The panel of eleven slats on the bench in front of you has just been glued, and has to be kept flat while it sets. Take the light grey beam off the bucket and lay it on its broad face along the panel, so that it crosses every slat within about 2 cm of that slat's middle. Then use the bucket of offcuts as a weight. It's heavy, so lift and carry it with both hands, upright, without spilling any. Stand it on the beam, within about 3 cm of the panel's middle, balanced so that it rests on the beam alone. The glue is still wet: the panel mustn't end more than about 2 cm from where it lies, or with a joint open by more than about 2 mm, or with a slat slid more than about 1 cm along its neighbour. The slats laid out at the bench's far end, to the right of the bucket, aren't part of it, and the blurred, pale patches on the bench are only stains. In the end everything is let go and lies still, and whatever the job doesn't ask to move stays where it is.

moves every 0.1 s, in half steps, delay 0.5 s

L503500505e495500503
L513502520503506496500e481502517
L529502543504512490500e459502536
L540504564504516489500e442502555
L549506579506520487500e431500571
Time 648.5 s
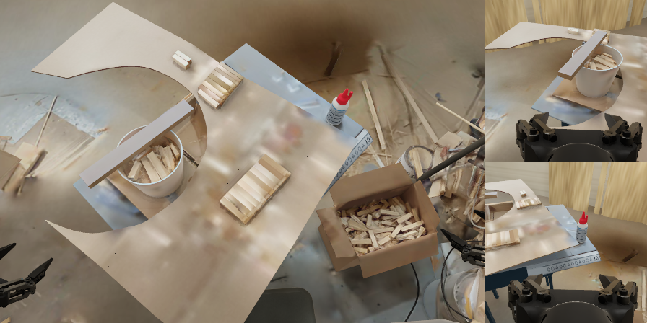C563 R612679309461557572588500548090e621647164 L393681288527558577594500467090e403647150

L560508587505524485500e424496589
L569512595502526486500e419488606
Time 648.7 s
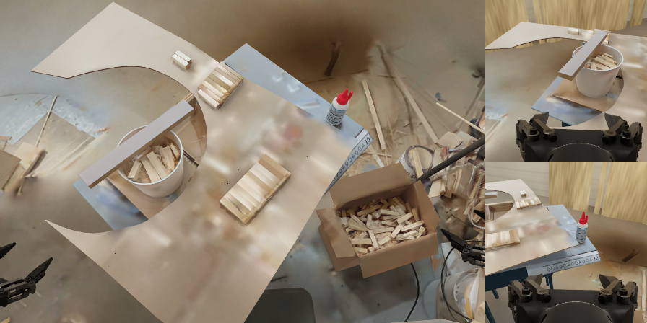C563 R612679309461557572588500548090e621647164 L394681289527558577594500467090e402647151

L572514599502526488500e421478620
L576518600498524489500e427466632
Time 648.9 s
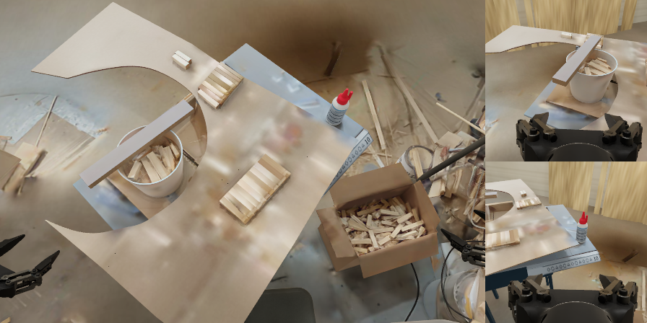C563 R612679309461557572588500548090e621647164 L398682294533556576592497462090e397647155

L571524595495522495500e438454640
L567526593494522499500e451442646
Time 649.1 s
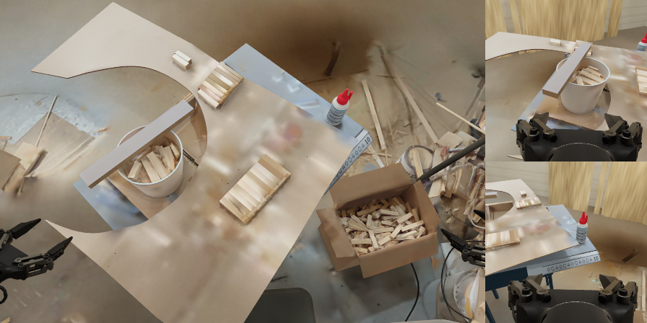C563 R612679309461557572588500548090e621647164 L404682303542552574589493454090e390647163

L556528589493518505500e465430646
L540530586492514511500e482420641
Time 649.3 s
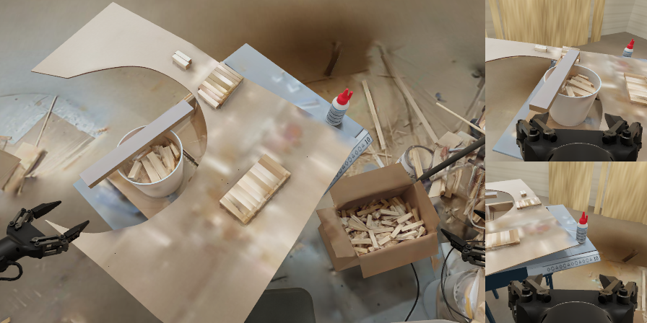C563 R612679309461557572588500548090e621647164 L411683313552549570583489446090e382645174

L529530580494510513500e498418633
L509524577495506517500e511412617
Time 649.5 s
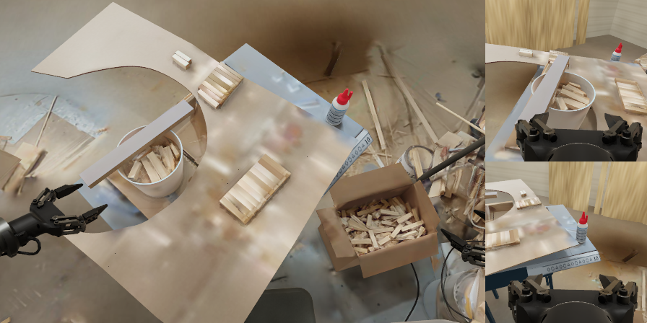C563 R612679309461557572588500548090e621647164 L419684323559547565578486439090e375641188

L496518570496504522500e523414605
L489510567498502522500e529418590
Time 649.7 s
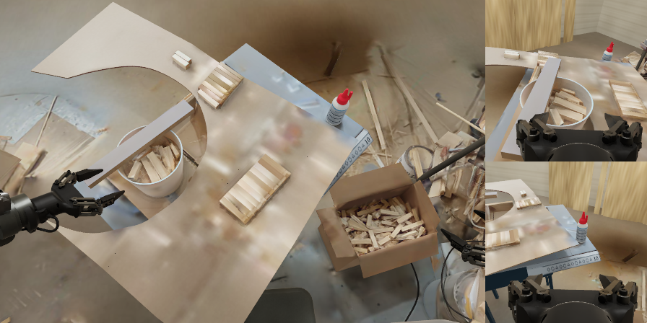C563 R612679309461557572588500548090e621647164 L427686332564548559573485433090e370635203

L482504560501500520500e532428572
L478498549503500519500e531442556
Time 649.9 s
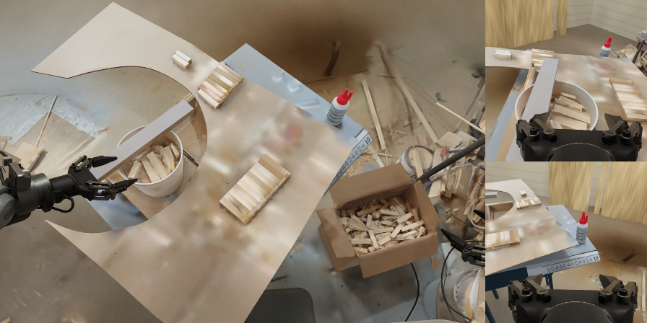C563 R612679309461557572588500548090e621647164 L432689341566552555570486430090e368627217

L480496537502498514500e524456537
L486496524501498508500e515474521
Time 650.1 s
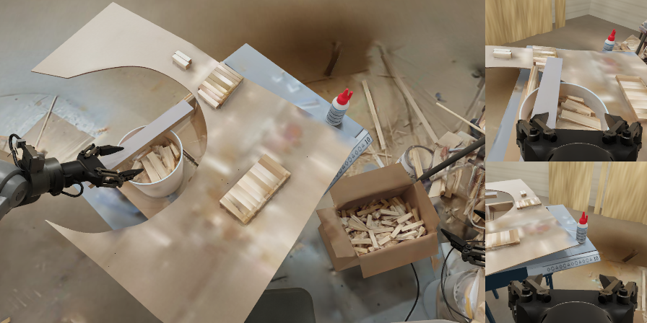C563 R612679309461557572588500548090e621647164 L433691348563557552569489429090e370618229

L492498509e507490509
L496500501
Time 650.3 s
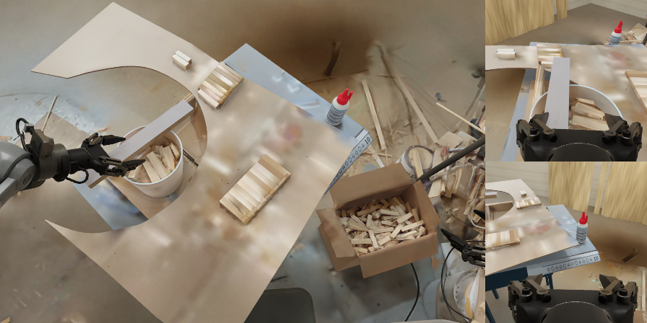C563 R612679309461557572588500548090e621647164 L432692355560562552569494428090e373610238

hold
hold
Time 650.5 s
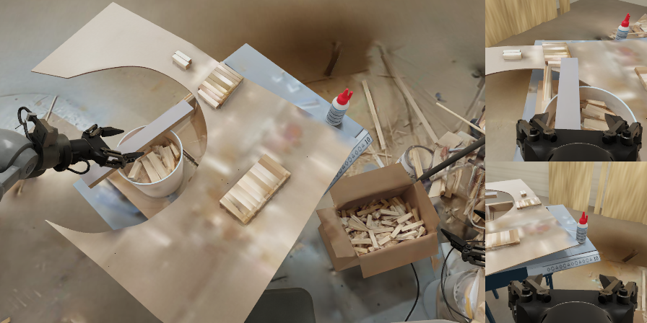C563 R612679309461557572588500548090e621647164 L431692359556565552569498428090e376605243

hold
hold
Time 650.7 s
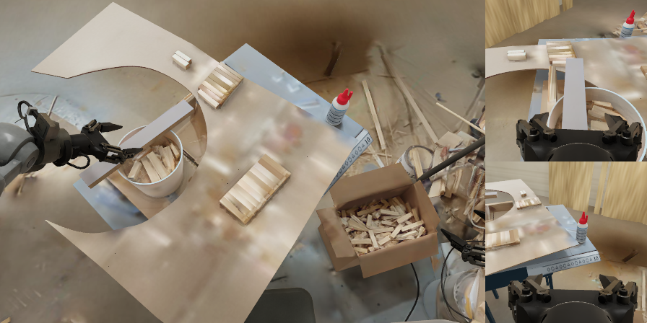C563 R612679309461557572588500548090e621647164 L430691361554566553570500428090e377603245

hold
L503512505500500500487
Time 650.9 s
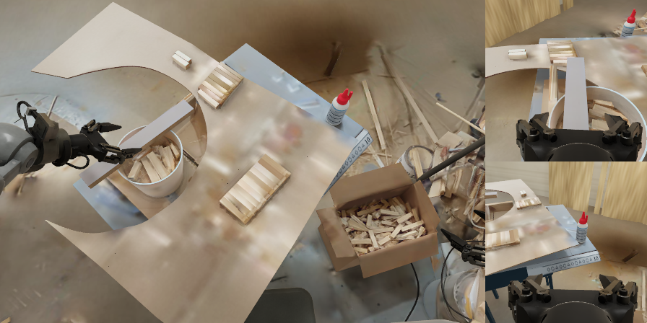C563 R612679309461557572588500548090e621647164 L429691361554566553570500428090e377602245

L507522507500500500487
L507530505500500500490
L507530507
L505524505
L505522505
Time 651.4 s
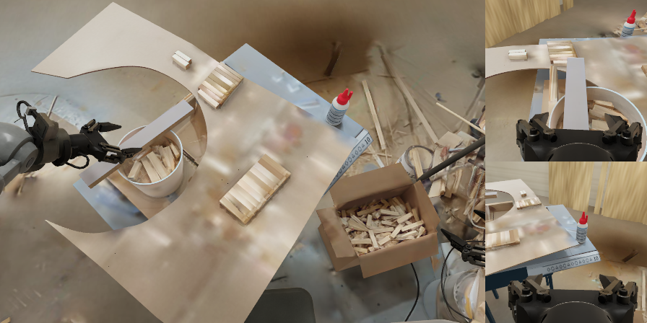C563 R612679309461557572588500548090e621647164 L429691362554566553570500428088e377602245

L507522507
L503516505500500500460
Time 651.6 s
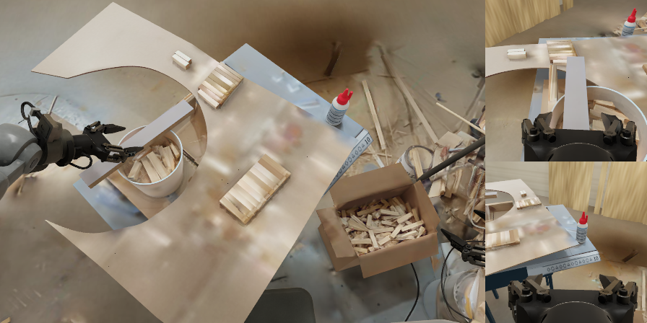C563 R612679309461557572588500548090e621647164 L430694362554566553570500428078e378603247

L500506502500500500460
L500500502500498500460
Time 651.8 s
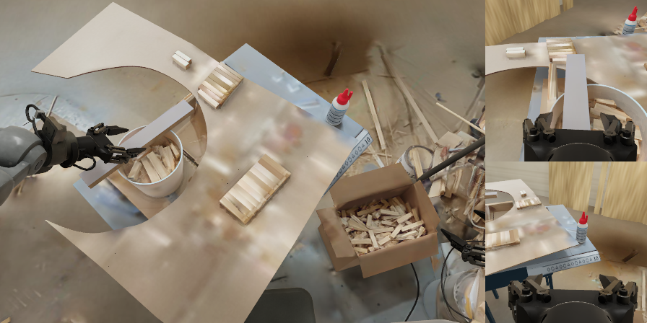C563 R612679309461557572588500548090e621647164 L431696363554565553570501428077e378603249

L500502500500500500460
L500502498500500500460
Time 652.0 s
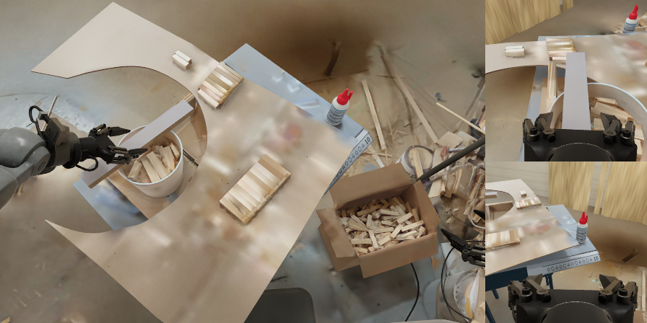C563 R612679309461557572588500548090e621647164 L432698364554565553570501428077e379604250

L500502498500500500460
L500502500500500500460
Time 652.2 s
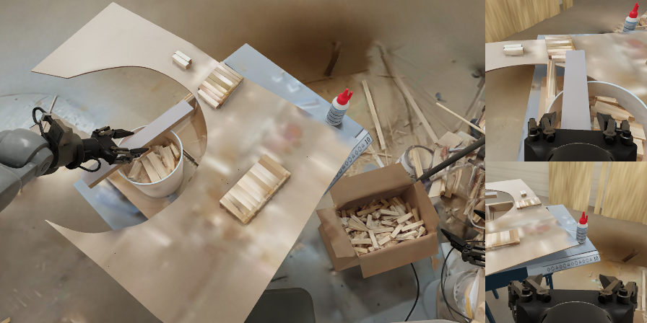C563 R612679309461557572588500548090e621647164 L432700364554565553570501428057e379604251

L500492500
L500480498
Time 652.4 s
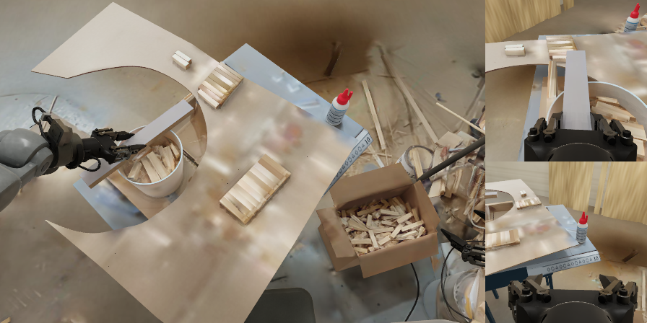C563 R612679309461557572588500548090e621647164 L432700364554565553570501429044e379604251

L523458494
L544442489
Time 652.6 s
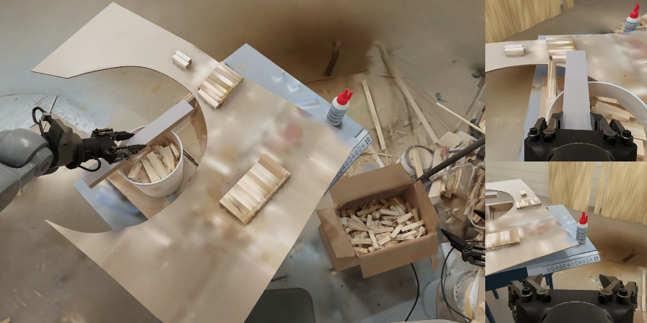C563 R612679309461557572588500548090e621647164 L432700364554565553570501429044e379604251

L565440485500500498490
L570442483500498498490
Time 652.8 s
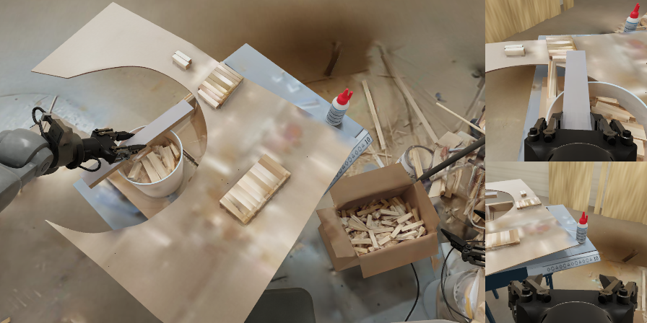C563 R612679309461557572588500548090e621647164 L432699364554565553570501429044e379604251

L572446480
L574444480502500500490
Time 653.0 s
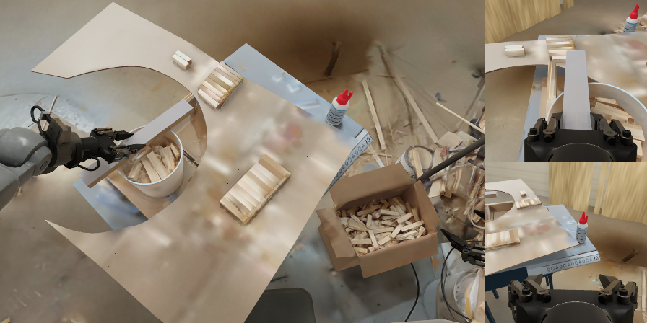C563 R612679309461557572588500548090e621647164 L432697364553566553570501429044e379603250

L562454484
L549464486
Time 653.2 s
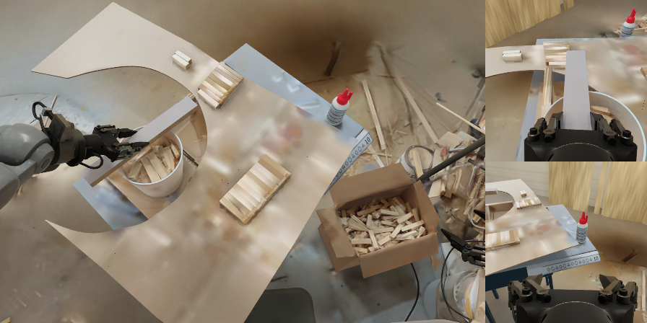C563 R612679309461557572588500548090e621647164 L437692362553566553571500429044e379601248

L523482494
L511490498
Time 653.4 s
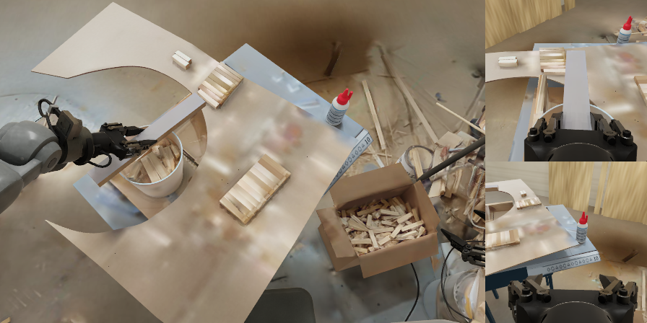C563 R612679309461557572588500548090e621647164 L443687361553566554572500430044e379599246

L502496500
L502496502
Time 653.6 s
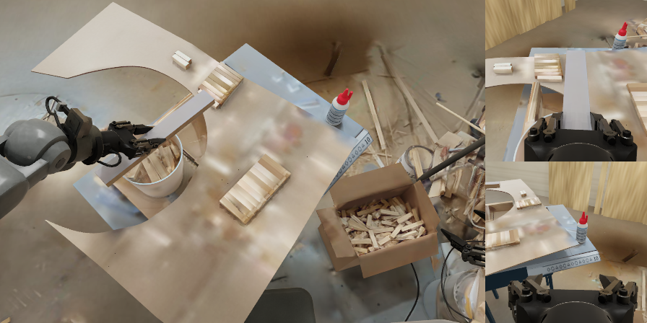C563 R612679309461557572588500548090e621647164 L450682359552566554572500431044e379597245

L500496502
L500496502
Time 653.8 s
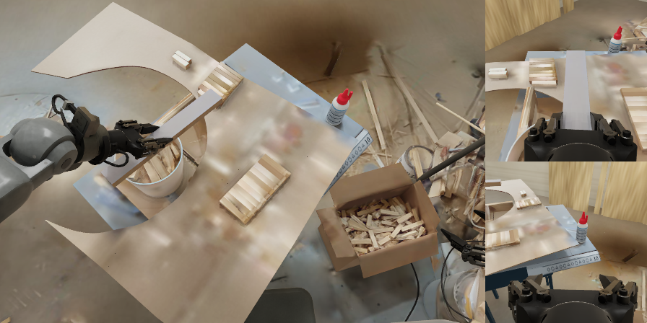C563 R612679309461557572588500548090e621647164 L454679358552566554572500430044e380596245

L500496502
L500496502
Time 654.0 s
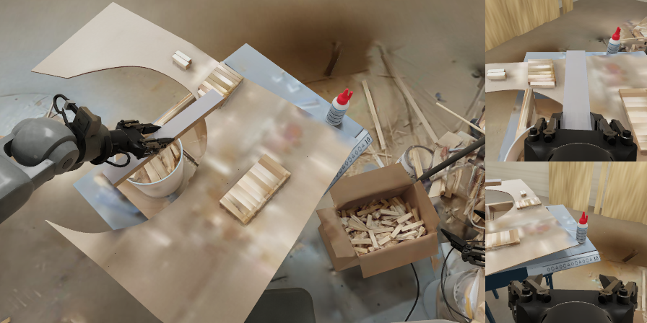C563 R612679309461557572588500548090e621647164 L454679357552566554572500430044e380596245

L500496502
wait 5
L510504502e503498507
L535518506502500502490e514492527
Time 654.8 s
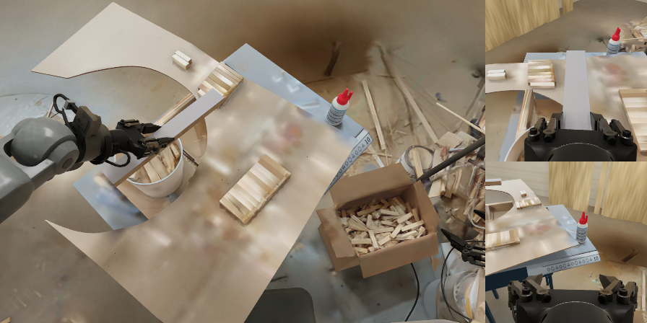C563 R612679309461557572588500548090e621647164 L455679357552566554572500430044e380596245

L572538508506502503490e529486554
L606558500504504503490e544484576
L626576487502502500490e557488593
L638586473e570496603
L640598453498500500490e578508604
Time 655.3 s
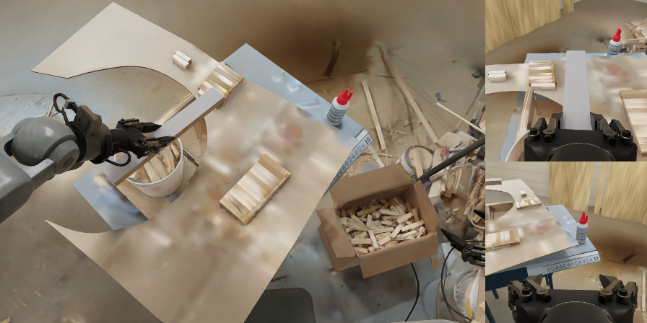C563 R612679309461557572588500548090e621647164 L456679358552565555572501431044e380595246

L634598440494498497490e582518601
L618596425490496496490e582526591
